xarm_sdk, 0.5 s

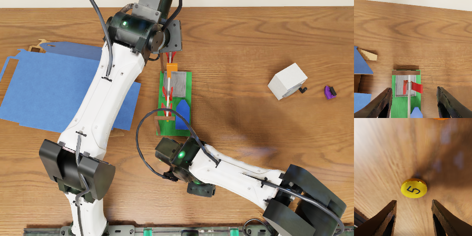R 153 -52 37, -7 -25 -96, 98 -22 -1, 39. L 476 60 250, 53 -19 -83, -3 -98 20, 50. Camera 53 36 883, 32 0 -95, 0 -100 0
right.set_servo_cartesian([152.7, -51.6, 37.0, -179.3, 15.3, 77.5])
right.set_gripper_position(357)
left.set_servo_cartesian([475.7, 60.4, 249.6, 166.1, -31.6, 5.5])
left.set_gripper_position(456)

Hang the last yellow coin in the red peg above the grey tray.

right.set_servo_cartesian([151.6, -54.0, 27.6, -179.2, 15.6, 77.7])
right.set_gripper_position(530)
left.set_servo_cartesian([476.0, 57.7, 234.9, 166.6, -29.7, 4.8])
left.set_gripper_position(460)
